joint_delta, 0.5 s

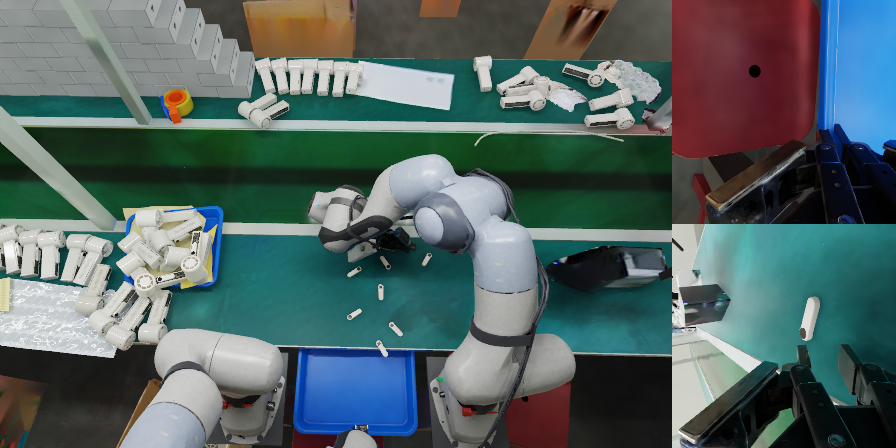R joints 13 47 28 -107 -50 83 82, 400 -161 30, -18 -87 -46, 10 45 -89, 29. L joints -8 -43 -130 -147 -27 144 -24, -115 -1 -41, 53 12 -84, 85 0 53, 7. Camera -134 43 1208, 46 2 -89, 3 -100 -1

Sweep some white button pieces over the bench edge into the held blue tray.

R498494502492504501497501 L500500500500500500500493
